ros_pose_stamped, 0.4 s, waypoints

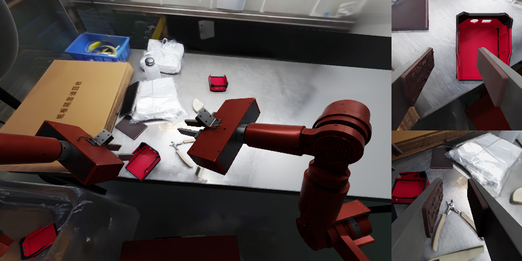R 507 -31 160, 49 62 -61, 80 -59 5, 24. L 473 156 82, 36 -26 -89, -60 -80 -1, 43. Camera 281 -31 512, 52 -6 -85, -5 -100 5
right_pose: {position: {x: 0.5073, y: -0.0309, z: 0.1603}, orientation: {x: -0.796, y: -0.416, z: -0.402, w: 0.178}}
right_gripper: {position: 0.0242}
left_pose: {position: {x: 0.4725, y: 0.1556, z: 0.0823}, orientation: {x: 0.922, y: -0.310, z: 0.219, w: 0.070}}
left_gripper: {position: 0.0434}

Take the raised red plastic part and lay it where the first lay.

right_pose: {position: {x: 0.5075, y: -0.0317, z: 0.1596}, orientation: {x: -0.797, y: -0.413, z: -0.401, w: 0.181}}
right_gripper: {position: 0.0238}
left_pose: {position: {x: 0.4725, y: 0.1556, z: 0.0843}, orientation: {x: 0.922, y: -0.309, z: 0.221, w: 0.070}}
left_gripper: {position: 0.0437}
